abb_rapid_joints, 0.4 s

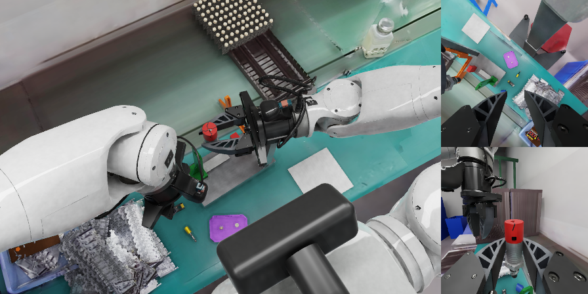R joints -9 -17 -37 -116 63 -37 20, 319 -45 302, 26 96 -1, 96 -26 -1, 24. L joints -40 -54 36 -129 -41 23 -54, 249 60 292, -7 -11 -99, -67 74 -4, 41. Camera 37 84 1071, 31 -17 -93, -48 -88 0
T_ROB_R: MoveAbsJ [-8.9,-16.5,-37.0,-116.5,62.5,-36.6,20.1], vmax, fine, tool0;
T_ROB_R: g_MoveTo 23.8;
T_ROB_L: MoveAbsJ [-39.7,-54.2,36.1,-129.3,-41.0,23.2,-54.3], vmax, fine, tool0;
T_ROB_L: g_MoveTo 40.6;

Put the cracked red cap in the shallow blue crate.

T_ROB_R: g_MoveTo 0.0;
T_ROB_L: MoveAbsJ [-45.4,-50.4,23.8,-122.2,-53.6,35.1,-65.1], vmax, fine, tool0;
T_ROB_L: g_MoveTo 41.9;
